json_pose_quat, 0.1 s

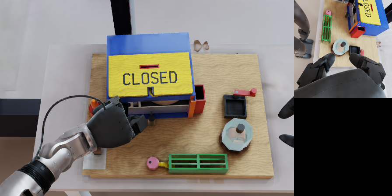R 303 -244 189, 22 63 -74, 95 3 31, 30, tips -12 57 127, -12 95 125, -47 34 57. L 350 77 84, 49 -16 -85, 7 -97 22, 13, tips 23 67 118, 26 86 123, 51 33 44. Camera 3 2 892, 45 3 -89, 4 -100 -1
{"right": {"position": [0.303, -0.244, 0.189], "rotation": [0.133, -0.612, -0.704, -0.334], "gripper": 0.030, "thumb": [-0.012, 0.057, 0.127], "index": [-0.012, 0.095, 0.125], "middle": [-0.047, 0.034, 0.057]}, "left": {"position": [0.350, 0.077, 0.084], "rotation": [0.101, 0.961, 0.060, 0.250], "gripper": 0.013, "thumb": [0.023, 0.067, 0.118], "index": [0.026, 0.086, 0.123], "middle": [0.051, 0.033, 0.044]}}

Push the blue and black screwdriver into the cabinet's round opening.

{"right": {"gripper": 0.036, "index": [-0.012, 0.095, 0.124]}, "left": {"position": [0.360, 0.078, 0.088], "rotation": [0.107, 0.960, 0.068, 0.249], "gripper": 0.000, "index": [0.026, 0.087, 0.123]}}
